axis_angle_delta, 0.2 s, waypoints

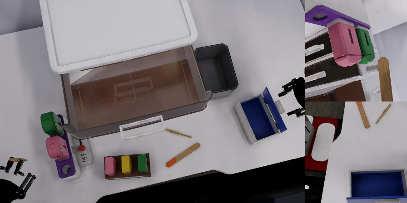R 312 -372 152, -4 32 -95, 99 13 0, 49. L 286 308 248, 88 -44 -18, 47 86 19, 15. Camera 159 27 978, 27 -6 -96, -21 -98 0

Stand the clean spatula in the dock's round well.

right position: 0.0 0.0 0.0; rotation: -0.49 0.50 0.71 0.1; gripper: 5.0
left position: -1.3 -4.6 -5.6; rotation: -0.73 0.58 0.37 9.6; gripper: 0.0
